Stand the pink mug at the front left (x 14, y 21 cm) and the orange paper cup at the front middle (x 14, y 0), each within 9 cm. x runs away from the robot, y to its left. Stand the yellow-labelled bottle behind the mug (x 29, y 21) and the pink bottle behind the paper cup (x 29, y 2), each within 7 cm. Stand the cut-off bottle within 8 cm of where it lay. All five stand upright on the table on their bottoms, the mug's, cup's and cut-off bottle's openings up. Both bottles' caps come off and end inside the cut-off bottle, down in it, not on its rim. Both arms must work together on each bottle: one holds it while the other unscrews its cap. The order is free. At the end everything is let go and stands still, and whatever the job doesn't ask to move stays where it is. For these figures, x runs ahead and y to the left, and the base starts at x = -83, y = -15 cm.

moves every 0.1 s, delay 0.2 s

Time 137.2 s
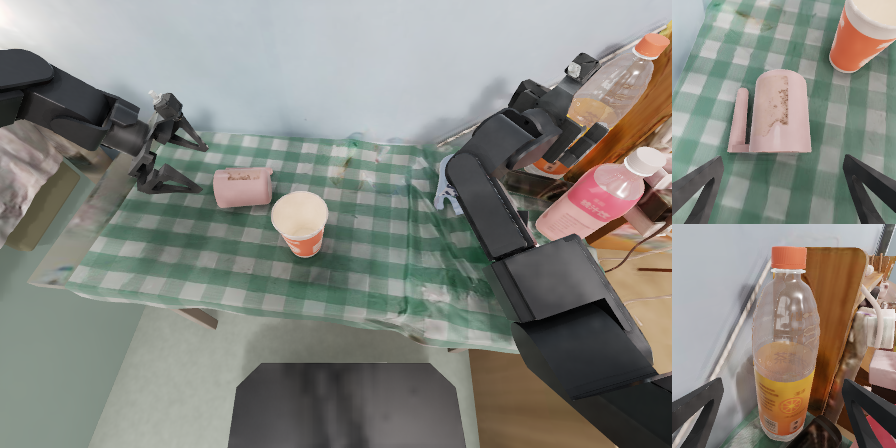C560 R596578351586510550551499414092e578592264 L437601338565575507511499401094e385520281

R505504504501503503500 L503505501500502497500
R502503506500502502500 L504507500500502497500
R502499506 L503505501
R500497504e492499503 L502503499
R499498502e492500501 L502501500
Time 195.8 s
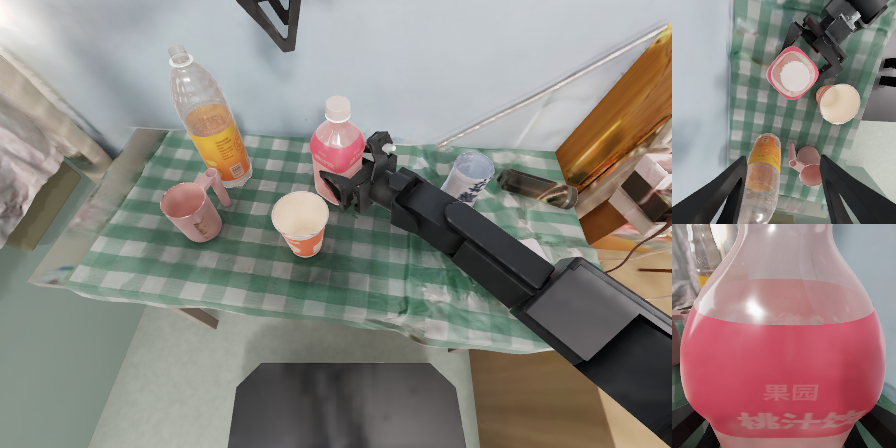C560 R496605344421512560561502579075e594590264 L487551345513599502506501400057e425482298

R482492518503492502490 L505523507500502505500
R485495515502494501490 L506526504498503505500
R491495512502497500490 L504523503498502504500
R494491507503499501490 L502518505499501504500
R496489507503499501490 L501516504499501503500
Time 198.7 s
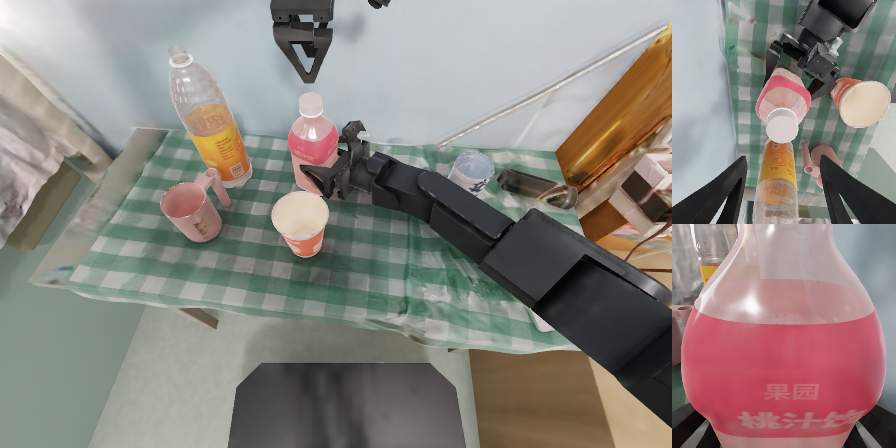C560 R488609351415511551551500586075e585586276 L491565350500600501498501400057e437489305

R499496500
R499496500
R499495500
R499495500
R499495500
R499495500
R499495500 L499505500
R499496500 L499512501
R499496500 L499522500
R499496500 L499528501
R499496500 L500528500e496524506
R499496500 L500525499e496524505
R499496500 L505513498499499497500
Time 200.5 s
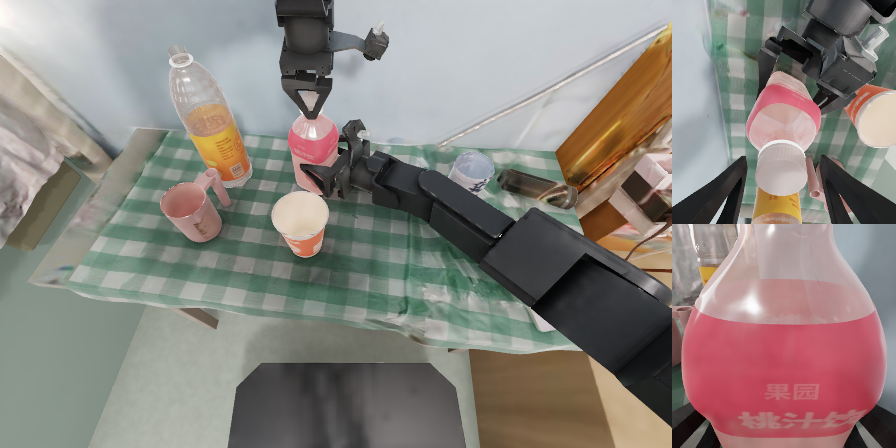C560 R488609351415511551551500586075e585585277 L491581350500600501498501400057e437500308

R499497499 L499499501500499500460
R499497499 L499498500500500499460
R499497499 L499498500500500499464
R499497499 L499499500500500500464
R499497499 L499499500500500500464
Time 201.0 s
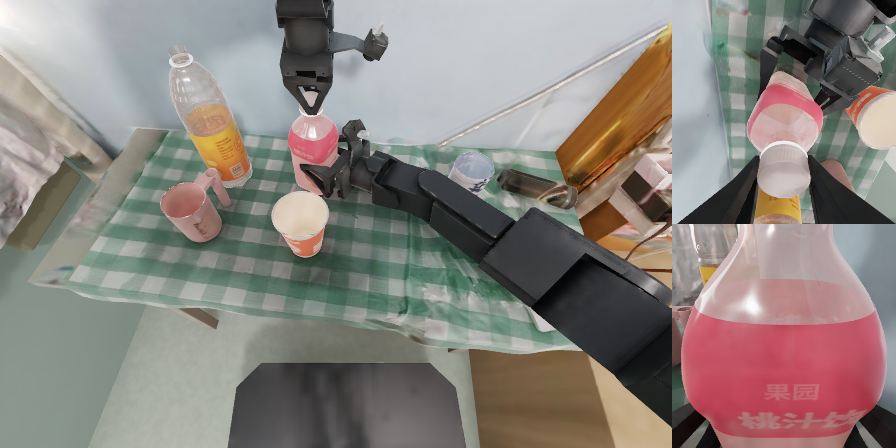C560 R488609351414511551551500586075e585585277 L491581350500600501499501400036e437500308

R499494499 L499495500500496499490
R499491499 L499493500500492499490
R500489500 L500490499500485499490
R499488499 L501488499500482499490
R498488499 L499491497500471498490
R497489499 L499492498500460498490
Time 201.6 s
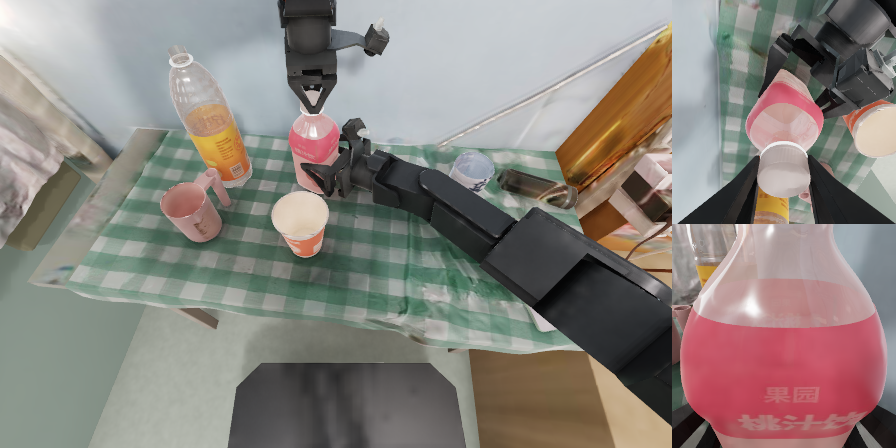C560 R489609351415512551552500586075e586585277 L491581351498600501514501401036e436500308

R497490498 L499493496500458499490
R497491498 L500493496500457499490
R498491498 L500494496501457499490
R498493499 L501495497501457499490
R500495500 L502496498500459499490
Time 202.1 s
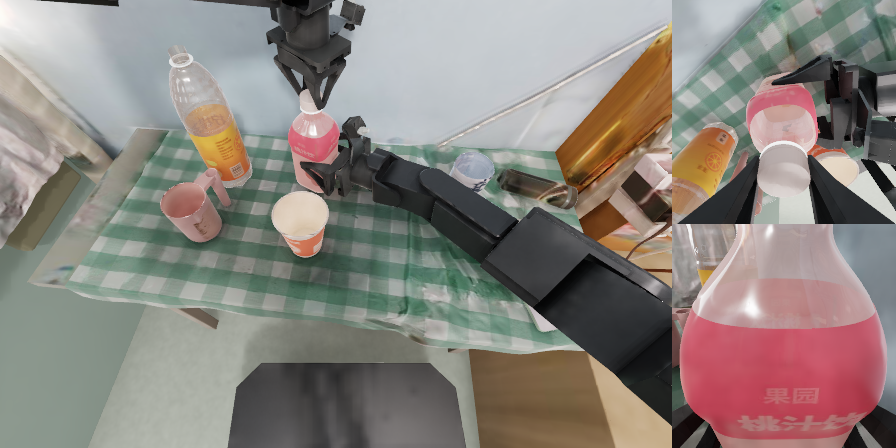C560 R488607351415511551551500586075e586585277 L491579351499600500585501447036e435501308

R501499501 L504497499501460499490e504518504
R502502501 L504499499500470499490e502521504
R502504501 L505500499500481498490
R501506501 L504498499500487499490
R501508501 L504496499499490499490
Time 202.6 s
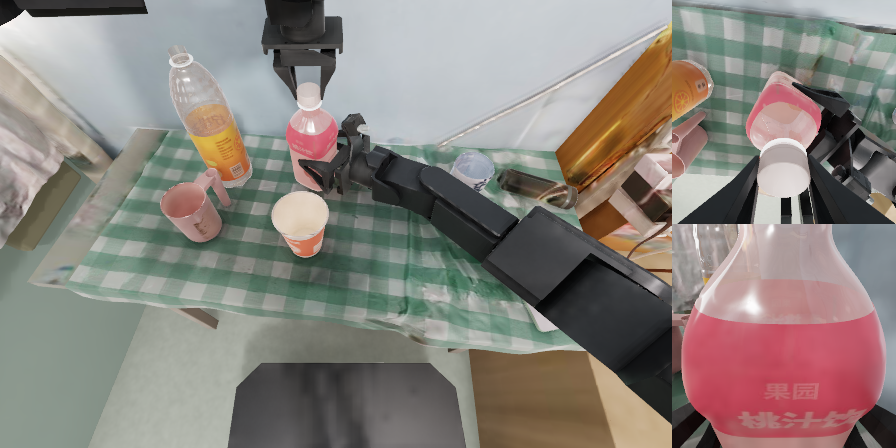C560 R488606351414510551551500586075e586585277 L490577351499600502600501509036e435505308

R501509500 L503497499499494499490
R501511501 L502496501
R501512501 L502494500500498500490
R501513501 L501491500
R501513501 L502490501e500498500
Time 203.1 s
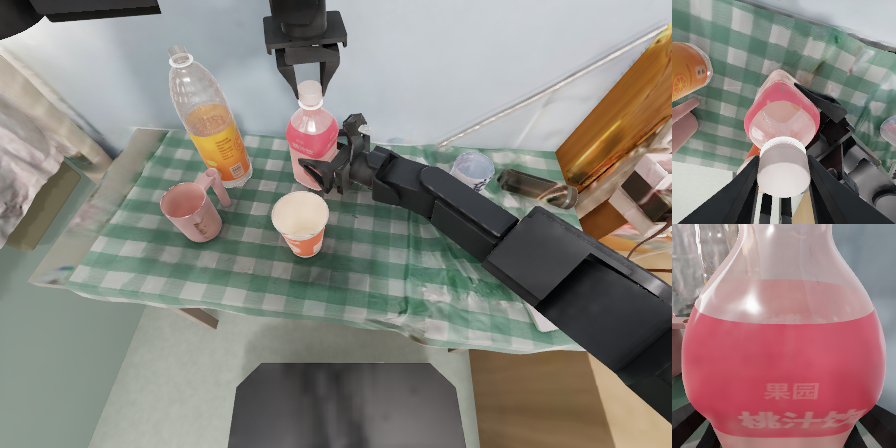C560 R488605351414508550551500586075e586585277 L490576350499600501598500518036e436506309

R502513502498501498490 L502493501e499500500
R503514502498502497490 L503494501
R503514501498501497490 L502497501
R502513501498501497490 L502497501
R502513500498501498490 L502497500
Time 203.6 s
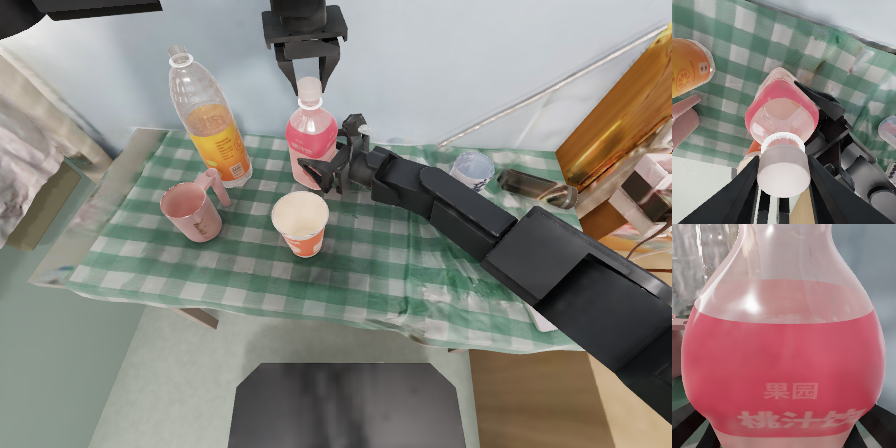C560 R488605351414507551551500586075e586585277 L490574350499600500598501519036e436506309

R502513500498501498490 L502497500
R502514500497501497490 L502497500
R502514500497501497490 L502497501
R502513500498501498490 L502497500
R502512500 L502497500
R502513500498501498490 L502497500
R502513500498501498490 L502497500
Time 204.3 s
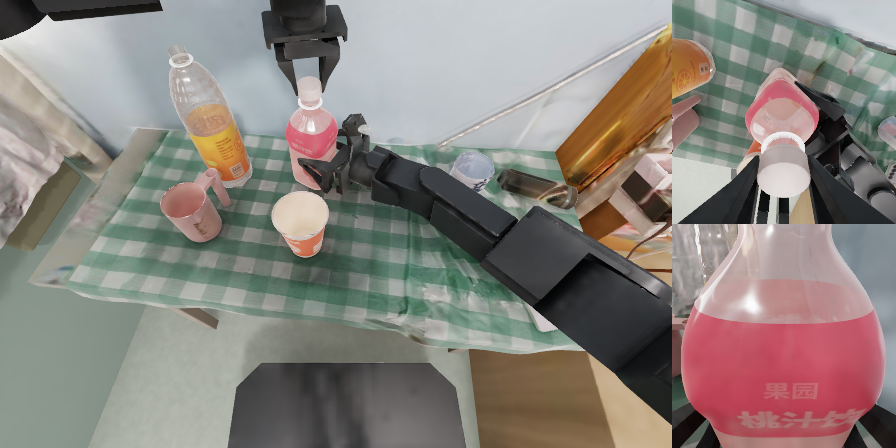C560 R488605351414507551551500586075e586585277 L490574350499600500598501520036e436506309

R502513500498501497490 L502497500
R502514500498501497490 L502496500
R502514500498501498490 L502496500
R502516500498500498490 L502493500
R502518500497500497490 L501492500
R502521500497501496490 L501490500
R502521501498502497490 L501489500
R502520501497501497490 L500489501
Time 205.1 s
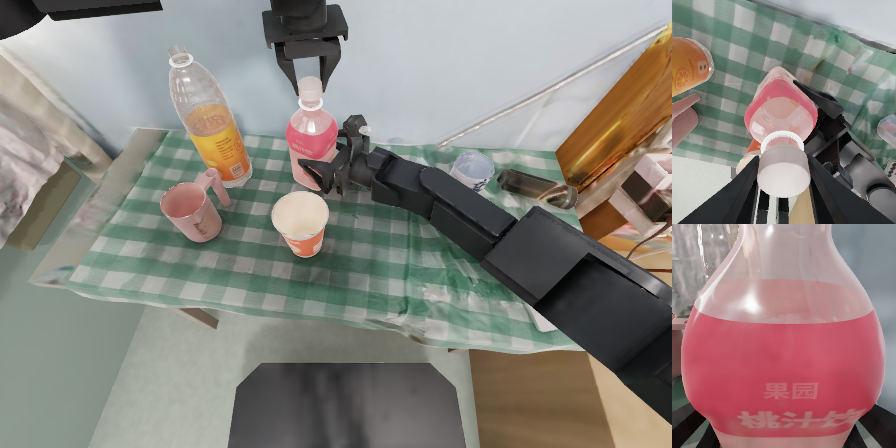C560 R488605351414507550550500587075e586585277 L490574350500600500598500520036e436506309

R503521501496501497490 L500491502
R505519502497502497490 L500494500
R505518503497502497490 L500494500
R505517502497502497490 L500494500
R505517502497502497490 L500495500
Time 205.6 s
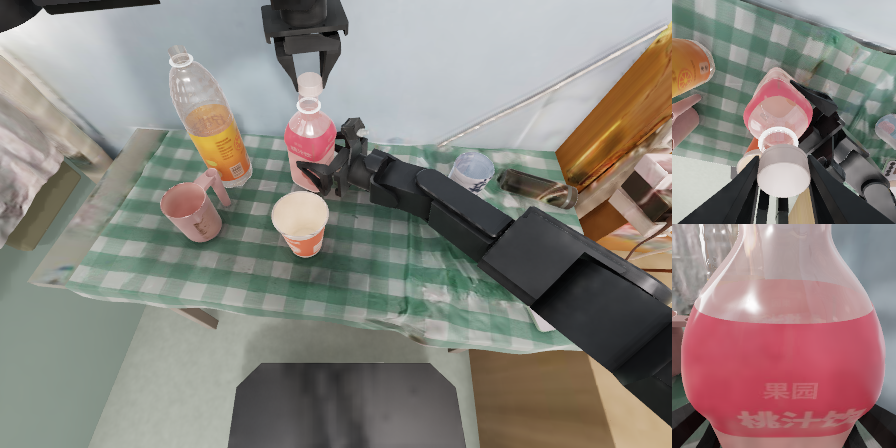C560 R487606351413507550550499587075e585585277 L491573350500600500598500520036e436505309

R504517501497502497490 L500494500
R505517501497502497490 L500494500
R504517501497502497490 L500495500
R504517501497501497490 L500494500
R504516501497501497490 L500495500
R505517502497502497490 L500495500
R505517502497502497490 L500495500
R505516502497502497490 L500495500
R505519502497502496490 L500494500
R504521501496501496490 L500495500
R504522501495501495490 L500496500
R505523502495502495490 L500498499
R505519503497502497516 L500498499
R505517503497502497516 L500498499
R505517502497502497514 L500498499
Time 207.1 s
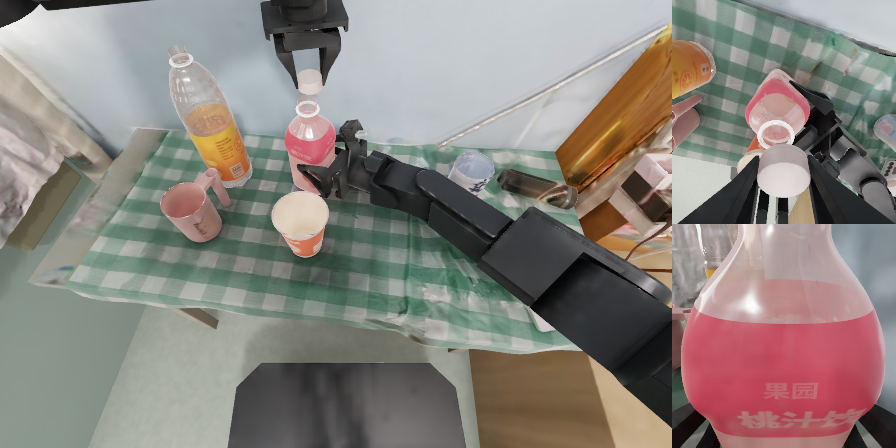C560 R487608350414510549550500587075e585585277 L491572351500600501598500520036e436505309

R506519501497502496500 L500498499
R506521501496502496500 L500498499
R506521500496502496500
R506521500496502496500
R512519497496502497500
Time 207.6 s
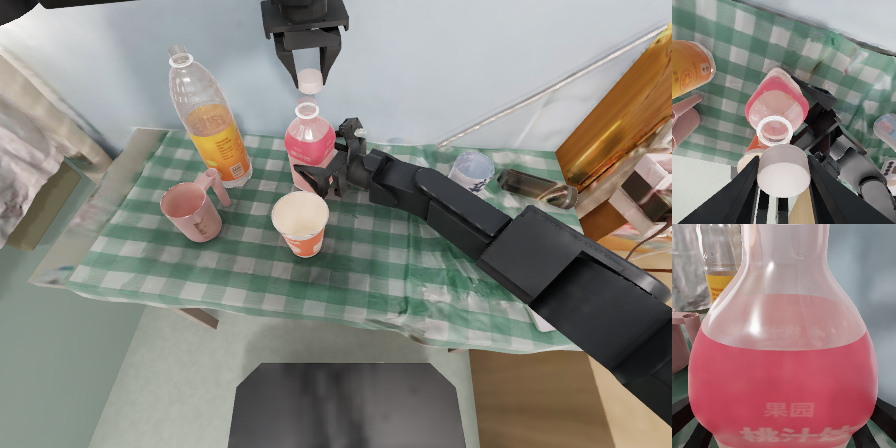C560 R486607351413509549550499587089e585585277 L491571351500600501598500519036e436504309

R517517493496502497500
R530516486496502497500 L500498500
R544520482496503496500 L500497500
R544527480495503495500 L500496500
R539528477494504496500 L503494499501502499490
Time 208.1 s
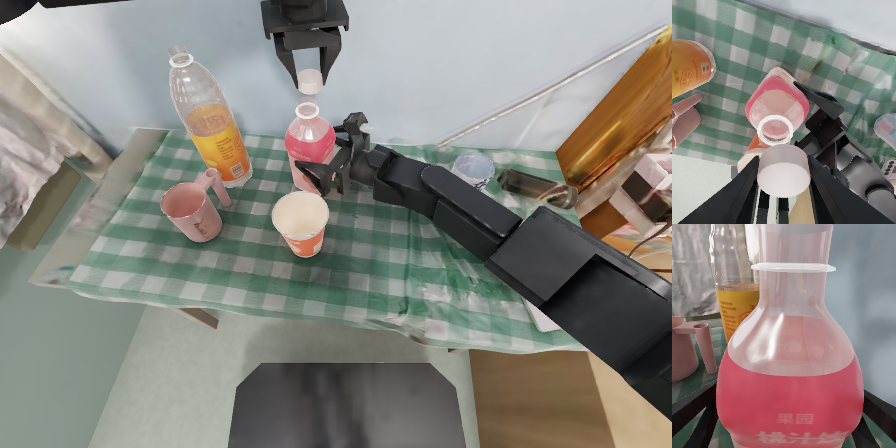C560 R490603349413506549549499587089e588585275 L491571350500600501598500519036e436504309

R537523476495505497500 L506493497503505498490
R540524473495506496500 L507492496503506497490
R542527473495507496500 L509494495504508497490
R540527471495508497500 L509496495506510497490
R538528469495508497500e523505455 L508498494506511496490
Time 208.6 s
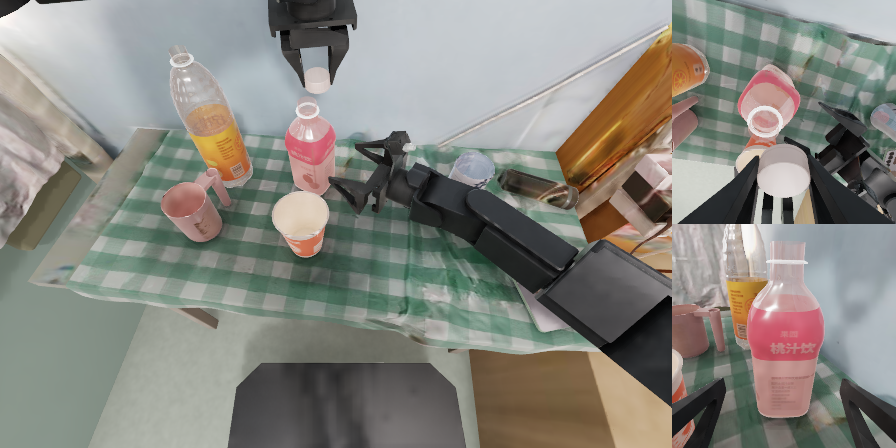C560 R505603339416507553553498585089e602586264 L494569348502600503599498512036e436503308

R527527478495505496500 L501500497503505497490
R528527480495506496500 L500501498503504498490
R533524478496508496500 L504503497505508497490
R541528469495508496500 L506504493505510496490
R529531475494505495500 L500505494502505498490
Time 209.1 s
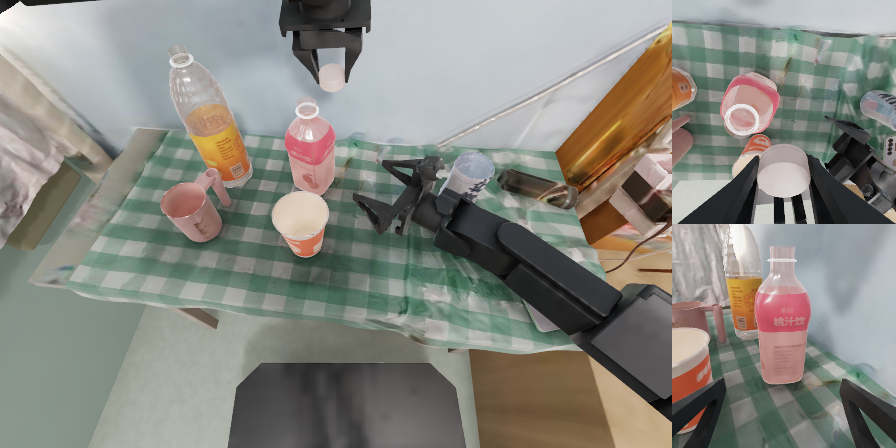C560 R517603330422505562562499578089e611586249 L501567346508599513599493493036e434504308

R528527479495505495500 L501505495502505498490
R533522478496507496500 L505504496504508497490
R540529468494508495500 L506505494504509496490
R529531475494505495500 L500505496502505498490
R527526478495505496500 L501504496503505498490
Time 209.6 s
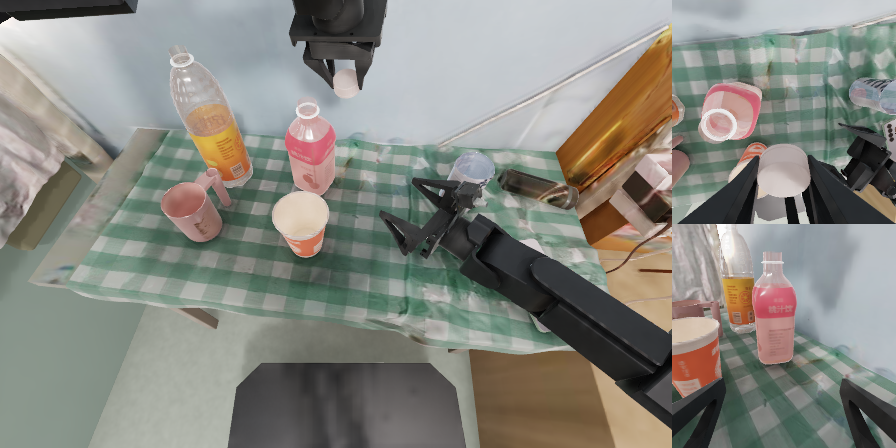C560 R530605319428505569569500572089e619584237 L506567343515597518597489476036e432506308

R535522479496507496500 L504503496505508497490
R540528471494507495500 L505505493504509496490
R544530478493507494500e516483469 L506506493505510496490
R545525489495508495500e513484476 L508505492506512496490
R540522494495507496500 L505504493504509497490
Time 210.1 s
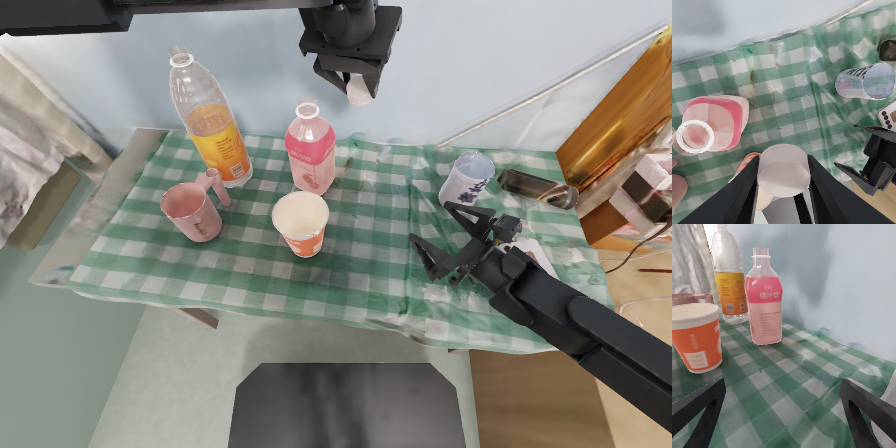C560 R540607312433505574574500567089e625579227 L510568340522595522592488462036e431507308

R539525501494505495500 L503505494503507497490
R542526509494505495500 L504505496504508497490
R547528515494506494500 L505507494504509497490
R550526520494507493500 L505506494505509497490
R550522524495507494500 L504507493504509497490
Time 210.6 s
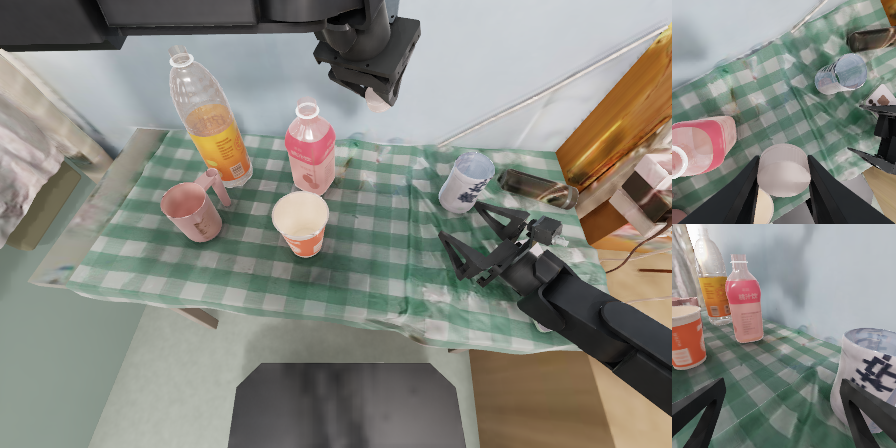C560 R553606313437503578578502563089e630574223 L517567337533591526581487443036e429509307

R550521524496506494500 L504507494504509497490e493514499
R540523516495506494500 L499507498502504499490e494512499
R529524515495506494500 L503507494502506498490
R517523516495504495500 L510502493506512495490
R516522513495504496500 L512504490507514495490
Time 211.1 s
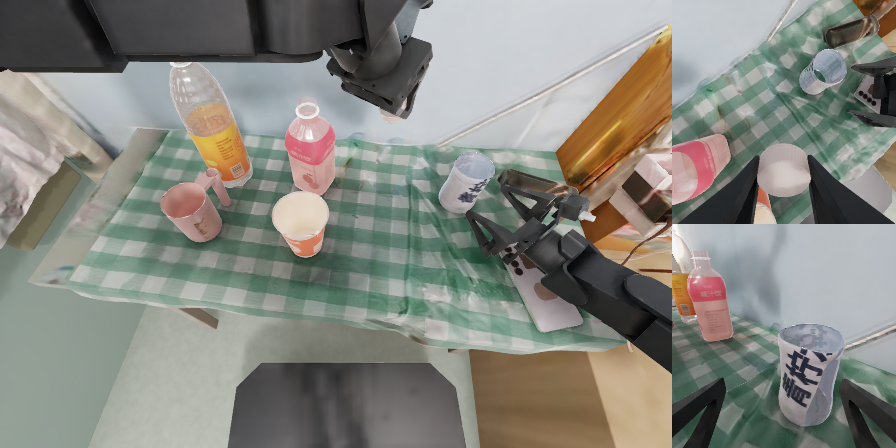C560 R566607324441504581581501559089e632571227 L523568333542587527568490428036e429513307

R514522504495503497500 L509509491506514496490
R514526497494503496500 L508509492505513497490
R515526497494503496500e498502495 L505507496505509497490
R514525497494503496500 L504506498504507497490
R515526497494504496500 L500506500502503499490
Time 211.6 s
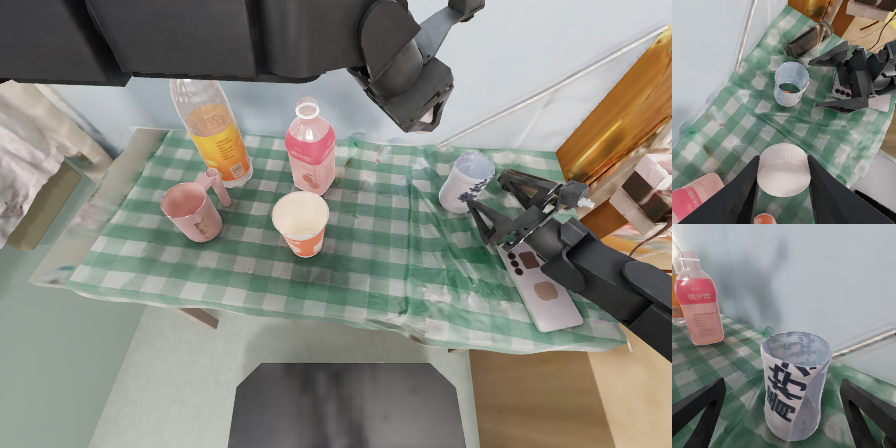C560 R566606328441503581581500559089e631571229 L531568327555580524547495412036e429514308

R515526495494503496500 L499506501501502499490e497511499
R515526495494503496500 L502505500502504499490e497511499
R515527495494503496500 L503506500501503498490
R515526495494503496500 L503503501502503498490
R515527496494504496500 L504503502503504498490
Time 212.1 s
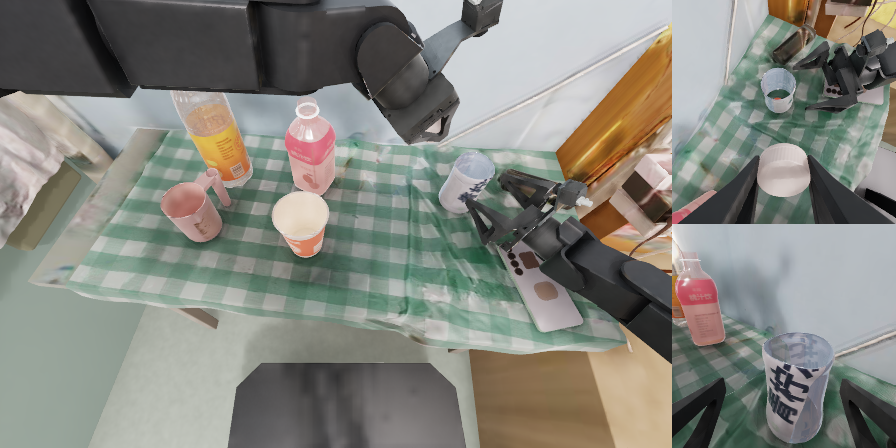C560 R566605328441503581581500559089e631572229 L533569324559577522536498407036e429516308

R515527496494504496500 L502504503502503498490
R515527495494503496500 L499505505
R515527495494503496500 L497506506
R516527495494503496500 L497506505
R516527495494503496500 L497506505
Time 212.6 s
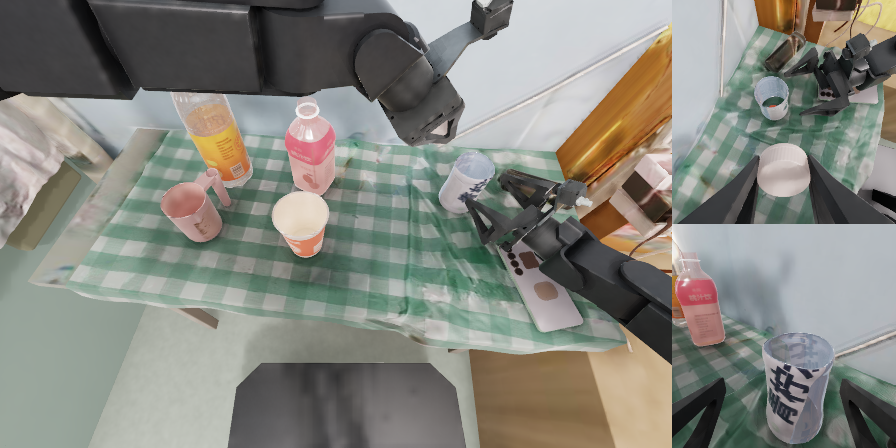C560 R565605328441503581581500559089e631572229 L535568323563575520530501405036e429517308

R516527496494504495500 L497506505
R516527496494504495500 L497505505
R514526495494503496500 L497505505
R514526494494503496500 L498505505
R514526495494503496500 L498505505
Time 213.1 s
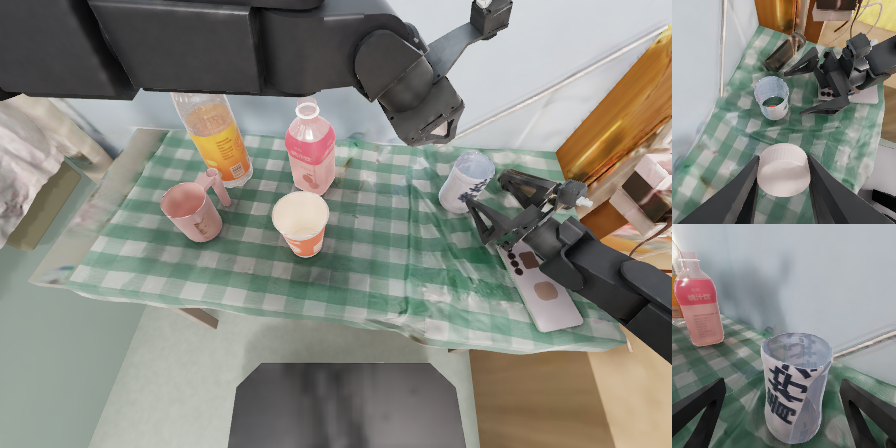C560 R566605328441503581581500559089e631572229 L535568323563575520530501405036e429517308

R514526494494503496500 L497505505
R514526495494503496500 L497505505
R514526494494503496500 L497505505
R514526495494503496500 L497505505
R514526494494503496500 L497505505
R514526494494503496500 L497505505
R514526494494503496500 L497505505
R500500500500500500500 L500500500500500500490 B500500500
L500500500
R501503500
R502506499 L499499502
R503507499 L500498502
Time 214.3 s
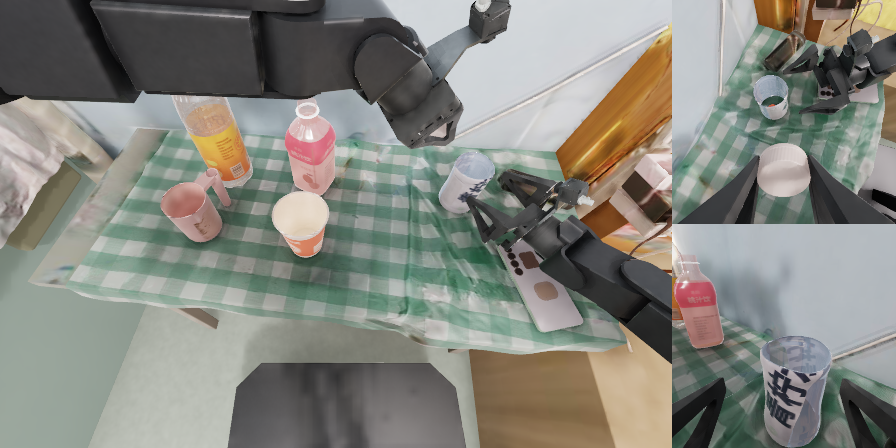C560 R566605328441502581581500559089e631572229 L535569323563575520529500404036e429517308

R503506499 L500498502
R504508499498501499505 L499499502
R505508499498501499505 L499499502
R507512498497501498500
R509515497496502497500
R511518497495502497500 L500499502
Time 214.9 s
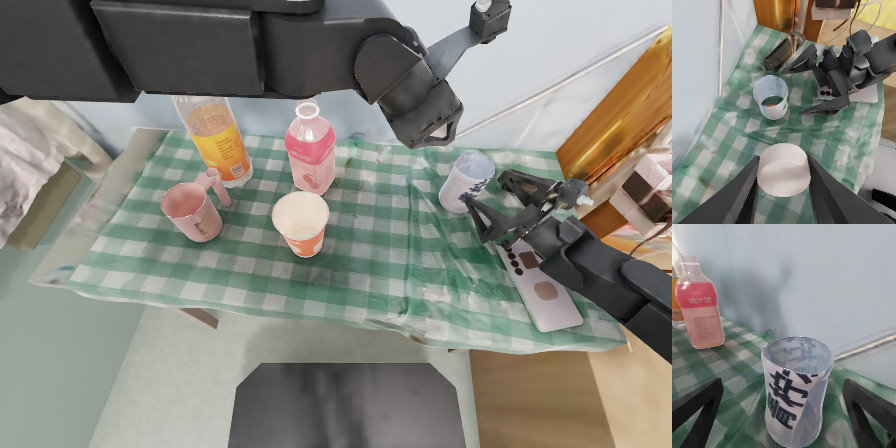C560 R565604328441502581581500559093e631572229 L535569323563575520529501404036e429517308

R511520496495502497500
R513522496495503496500
R512521495495502497500
R512521494494502497500
R513523494494503496500
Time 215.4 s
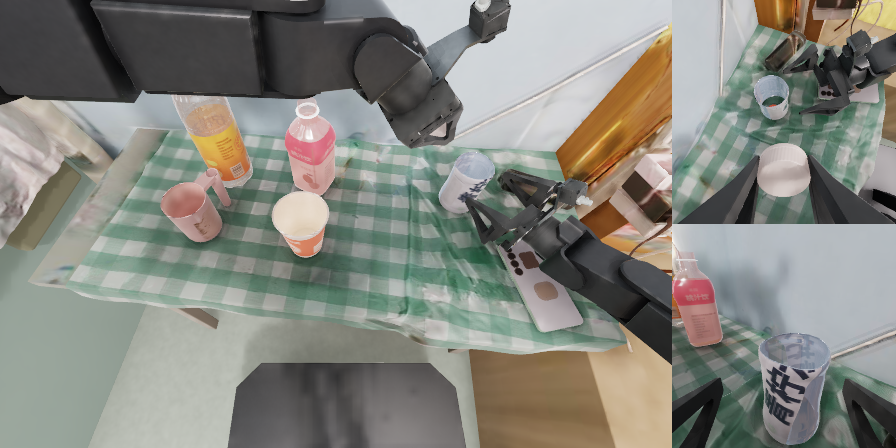C560 R566606329442503581581500558093e631572229 L535569323563575520529501404036e429517308

R513523493494503496500
R513524493494502497500
R512521494495502497500
R512519495495502497500
R509516494495501498500
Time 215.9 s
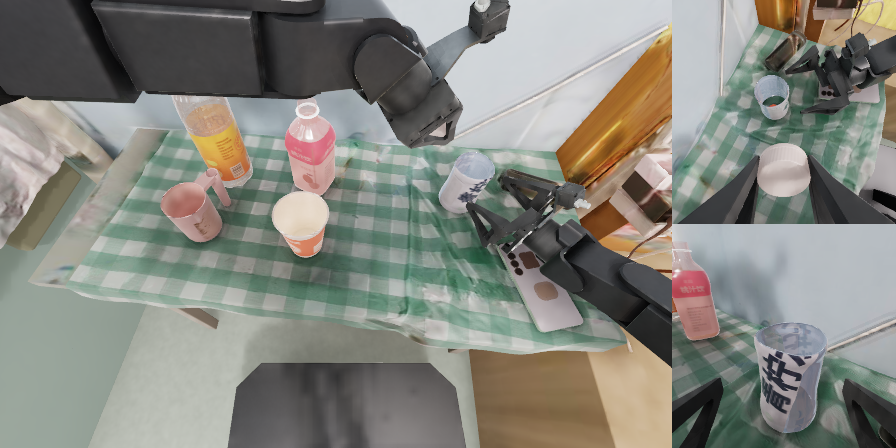C560 R567608328443506582582500557093e631572228 L535569324563575520529501404036e429518308

R510516495496501498500
R510516495496502497500
R511516495496502497500
R509515495496501498500
R509515495496501498500
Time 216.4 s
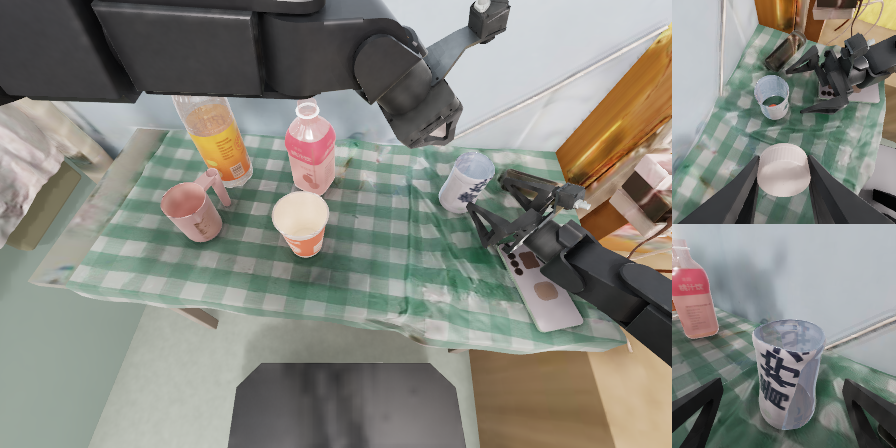C560 R568609328443506582582500557093e631572228 L535569324563575520529501404036e429518308

R510515495496502497500
R510515495496502497500
R509515494496501498500
R508515494496501498500
R509515495496501497500
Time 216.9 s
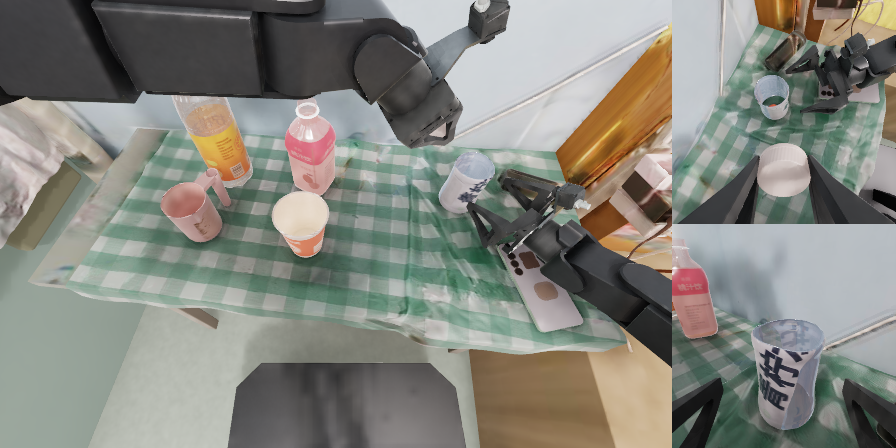C560 R568609328443506582582500557093e630573228 L535569324563575520529501404036e429518308

R508520498495502497500
R508525502494502497500
R504526510495502497500
R498524515496502497500
R497516515497501498500
R499514511497501498500
R502514510497501498500
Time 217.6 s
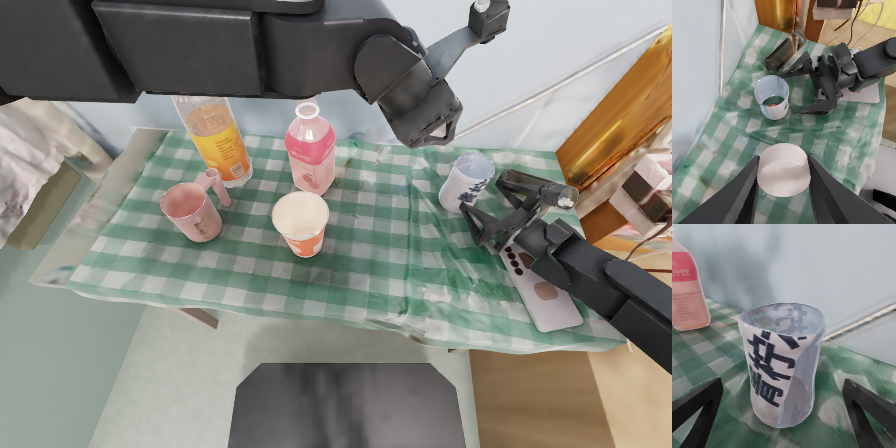C560 R567614332444510583583500556093e628576231 L535569324563575520529501404036e429518308

R500513509498501498500
R500512508498501498500
R501513506497501498500
R503512504497501498500
R503512504497501498500
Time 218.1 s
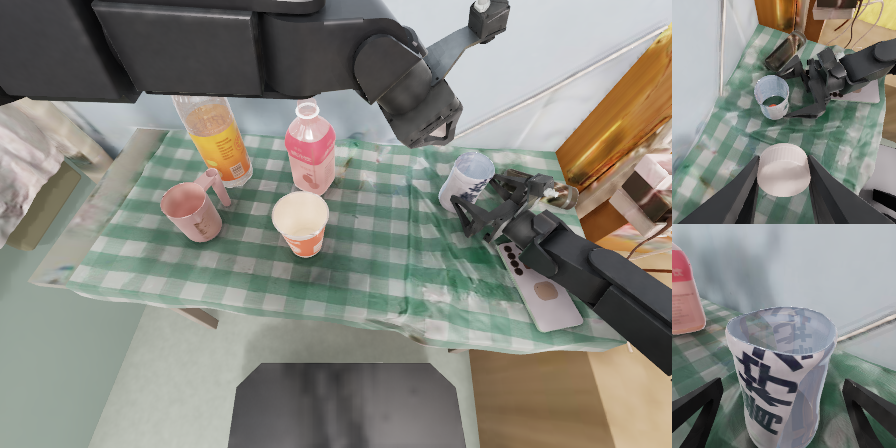C560 R564615336444510582583501556093e625578235 L535569324563575520529501404036e429518308

R502512505497501498500
R501512506498501498500
R502511504498501498500
R505512501497501498500
R506511500497501498500
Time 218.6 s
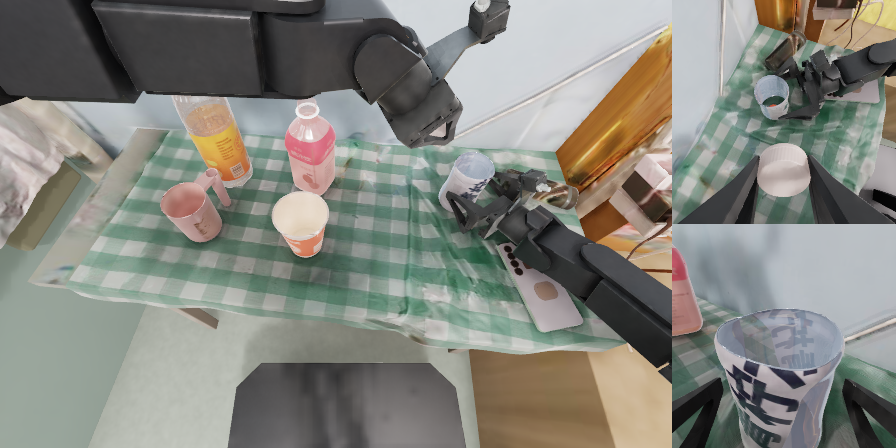C560 R563615339444510582583501556093e624579237 L535569324563575520529501404036e429518308

R506511500497501498500
R506510500498501498500
R506510500498501498500
R506511500497501498500
R506511500497501498500
R506510500498501498500
R506510500498501498500
R506511500497501498500
R506511500497501498500
R506511500498501498500
R503508504 L500499500500500500505
R499506508499501498500
R499505507500501499495
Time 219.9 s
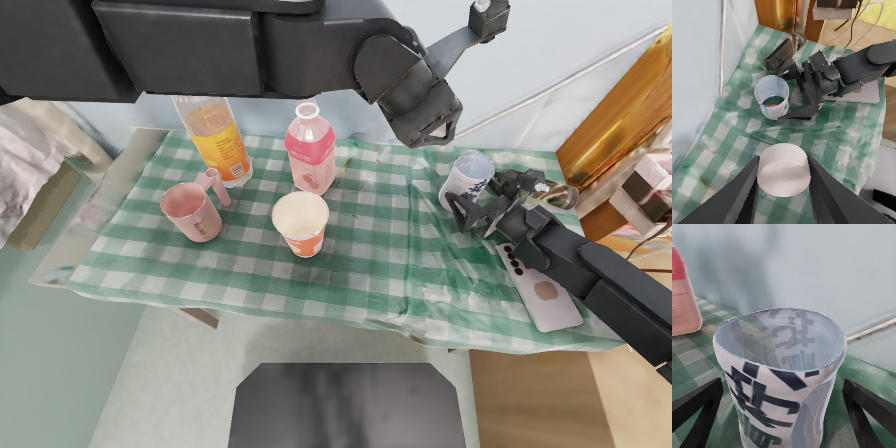C560 R562615339444511582583501556093e623579237 L535569324563575520529501404036e429518308

R502509503498501499495
R506513499497501497490
R507512499497501497490
R507512499497501498490
R507511499498501498490
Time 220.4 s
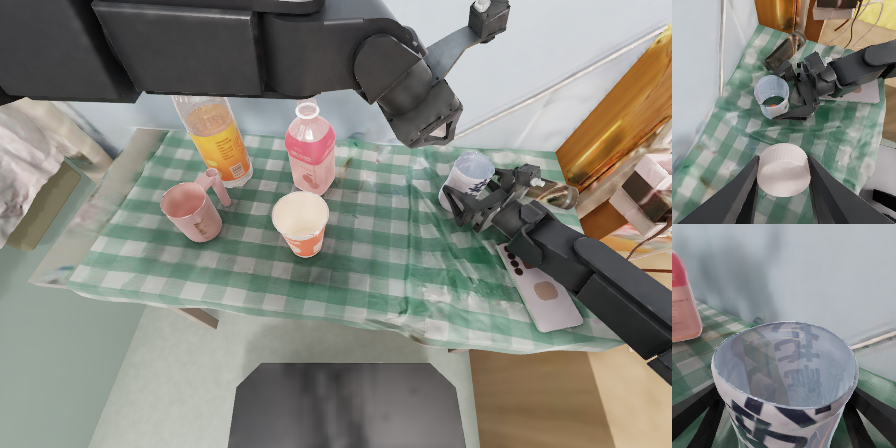C560 R560614341444509582583500556082e622580239 L535569324563575520529501404036e429518308

R507512499498501498490
R507512499497501497490
R507513499497501497490
R506512499497501498495
R506512499497501497495
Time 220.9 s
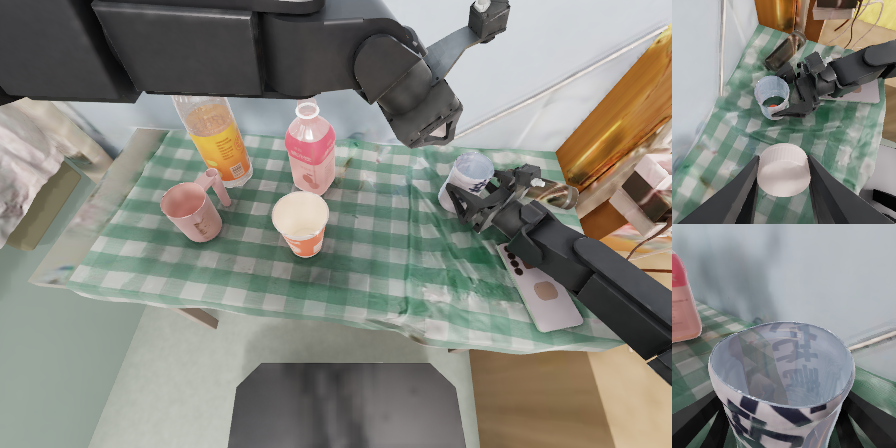C560 R560614341444508583583500556070e622580239 L535569324563575520529501404036e429518308

R506505499497501497495
R506497499497501498505 L500500500
R506490498500501495500 L501503500500499499500
R507485498503501491500 L502505501
R507491496506502486500 L503508501500500499500
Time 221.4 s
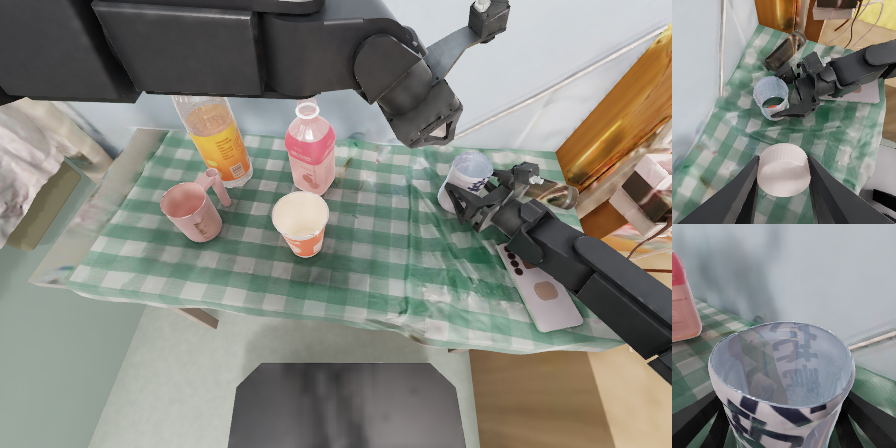C560 R560613341445511583583500556070e622580239 L535569324563575520530501404036e429518308

R506497497508503483500 L504509503501500498500
R504505494507502483500 L504513503501499498500
R504509492506502483500 L506516501500500499500
R504512491505502482500 L508518500500500498500
R504512490506502482500 L511517501501500497500
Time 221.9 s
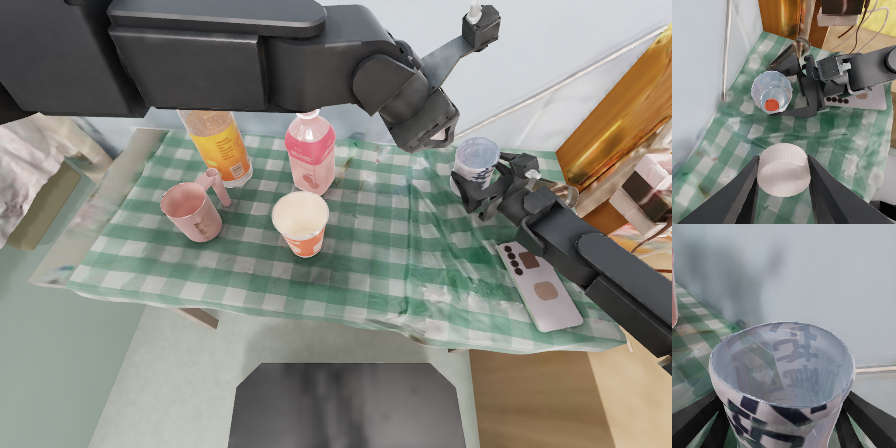C560 R562606343451509587582470549070e624578238 L536573326566572523531501405036e429522308

R504510491506502482500 L511521500500501497500
R505512491505503482500 L512522501501501497500
R504511491506502482500 L512523502501500497500e510523499
R504512492506502483500 L512523501500500497500e510524499
R504513492505502484500e499502494 L512521500499499496500
